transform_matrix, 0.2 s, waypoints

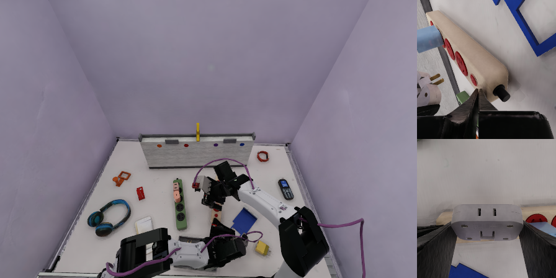R 319 -55 100, 15 57 -81, 99 -14 9, 66. L 245 -81 40, 83 -20 -53, -51 11 -85, 0. Camera -46 -24 880, 69 -1 -72, 1 -100 3
right matrix: 0.068 0.986 0.153 0.319 0.812 -0.144 0.565 -0.055 0.579 0.086 -0.811 0.100; gripper: 0.066
left matrix: -0.225 -0.513 0.828 0.245 -0.974 0.111 -0.196 -0.081 0.008 -0.851 -0.525 0.040; gripper: 0.000

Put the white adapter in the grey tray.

right matrix: 0.075 0.986 0.150 0.317 0.824 -0.146 0.547 -0.059 0.561 0.082 -0.823 0.094; gripper: 0.025
left matrix: -0.257 -0.580 0.773 0.233 -0.966 0.170 -0.194 -0.075 -0.019 -0.796 -0.605 0.014
